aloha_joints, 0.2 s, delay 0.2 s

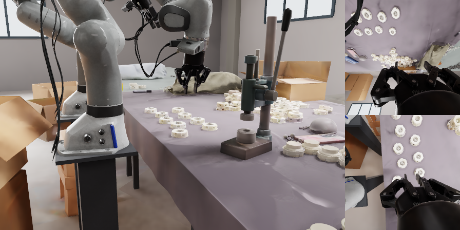R joints -24 -30 35 -164 50 132 64, 337 -156 164, 4 31 -95, 100 -4 3, 36. L joints 2 -64 8 -160 4 126 8, 352 307 417, 51 0 -86, 1 100 0, 88. Camera -124 -1201 335, 34 91 -23, 94 -35 0
[0.033, -1.117, 0.146, -2.786, 0.073, 2.198, 0.142, 1.00, -0.427, -0.517, 0.611, -2.868, 0.868, 2.311, 1.109, 0.41]

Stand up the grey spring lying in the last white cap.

[0.033, -1.117, 0.146, -2.786, 0.073, 2.198, 0.142, 1.00, -0.505, -0.561, 0.832, -2.715, 0.544, 2.239, 1.452, 0.41]
